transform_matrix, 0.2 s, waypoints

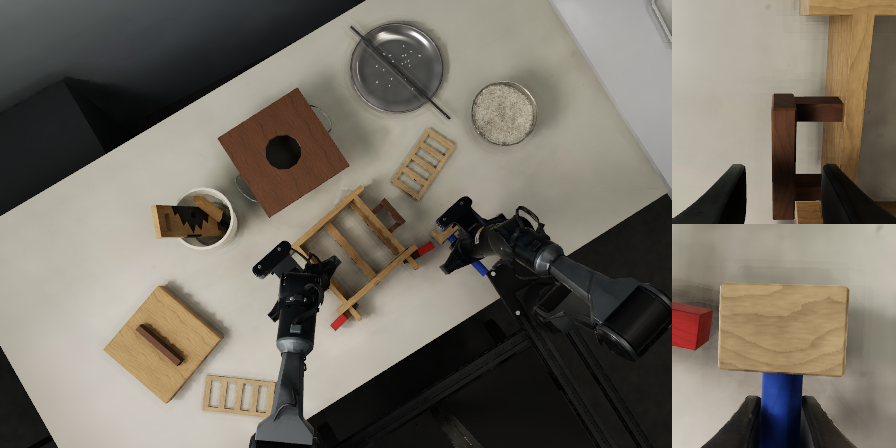R 185 -212 40, 10 18 -98, 16 -97 -16, 16. L 273 96 95, 1 -2 -100, 18 -98 2, 34. Camera 247 52 1331, 8 -5 -100, -52 -86 0
right matrix: 0.982 0.163 0.099 0.185 0.144 -0.974 0.175 -0.212 0.125 -0.158 -0.980 0.040; gripper: 0.016
left matrix: 0.983 0.182 0.014 0.273 0.182 -0.983 -0.016 0.096 0.010 0.019 -1.000 0.095; gripper: 0.034

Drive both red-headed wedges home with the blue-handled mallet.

right matrix: 0.983 0.151 0.102 0.185 0.133 -0.977 0.166 -0.212 0.125 -0.149 -0.981 0.040; gripper: 0.001
left matrix: 0.983 0.183 -0.006 0.271 0.183 -0.983 -0.010 0.097 -0.007 0.009 -1.000 0.069
